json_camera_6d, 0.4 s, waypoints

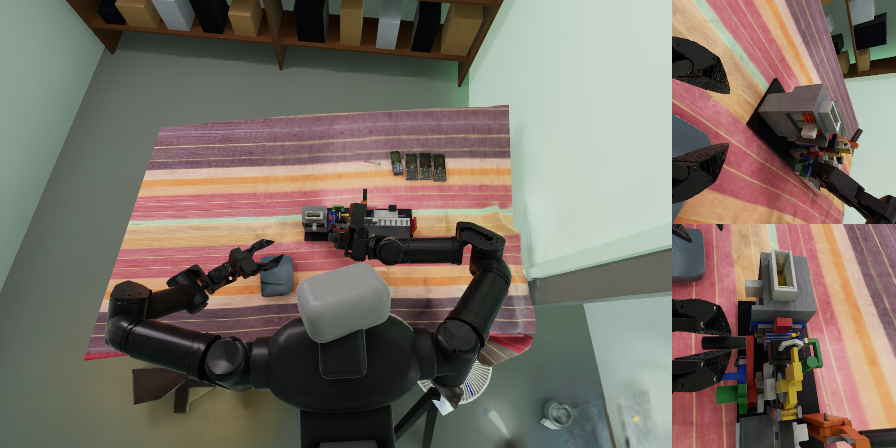R -4 48 1210, -30 -6 95, 94 12 31, 15. L -222 95 1232, 71 -36 61, 60 76 -25, 57. Camera 1286, -2 -30 -96
{"right": {"position": [-0.004, 0.048, 1.210], "rotation": [0.135, -0.991, -0.024, 0.944, 0.121, 0.306], "gripper": 0.015}, "left": {"position": [-0.222, 0.095, 1.232], "rotation": [0.372, -0.543, -0.753, 0.598, 0.760, -0.252], "gripper": 0.057}}

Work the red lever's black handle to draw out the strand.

{"right": {"position": [0.038, 0.041, 1.185], "rotation": [0.135, -0.991, -0.024, 0.945, 0.121, 0.303], "gripper": 0.000}, "left": {"position": [-0.222, 0.095, 1.232], "rotation": [0.372, -0.543, -0.753, 0.598, 0.760, -0.252], "gripper": 0.058}}
